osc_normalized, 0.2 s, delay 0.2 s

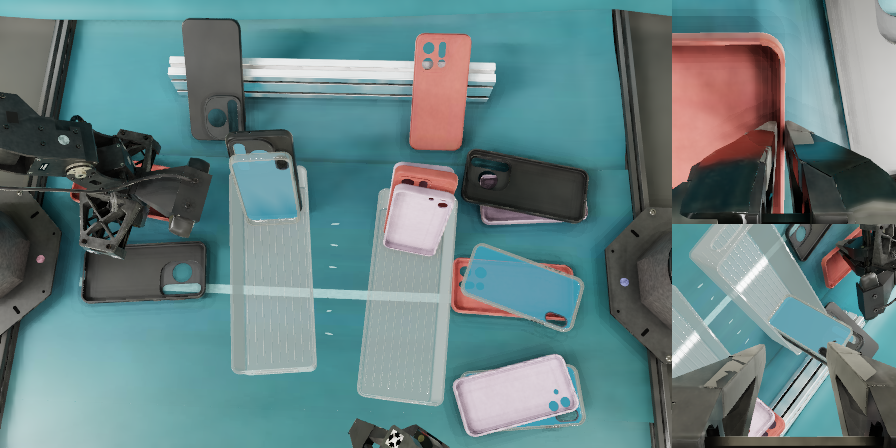R -195 -57 294, 36 60 -71, 36 62 70, 34. L 70 253 37, -1 3 -100, -98 17 2, 2. Camera -158 -31 790, 28 3 -96, 4 -100 -2

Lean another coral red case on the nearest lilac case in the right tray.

[-0.001, 0.003, -0.005, -0.001, 0.000, 0.005, 0.02, -0.032, -0.063, 0.076, 0.002, 0.057, 0.104, 1.00]
